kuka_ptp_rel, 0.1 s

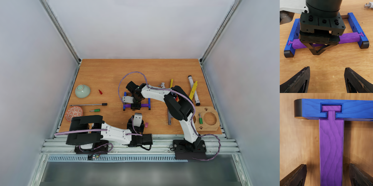R joints 49 124 87 -42 -11 -43, 274 51 16, -2 28 -96, 100 3 -1, 54. L joints -87 102 45 -24 -64 -75, 165 28 74, 90 -4 -43, -7 -99 -7, 46. Camera -107 4 858, 51 0 -86, 0 -100 0

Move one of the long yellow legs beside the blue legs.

R: PTP_REL {A1 0.04, A2 -0.17, A3 0.21, A4 -0.38, A5 0.03, A6 0.03}
R: GRIP(53.8)
L: GRIP(46.0)
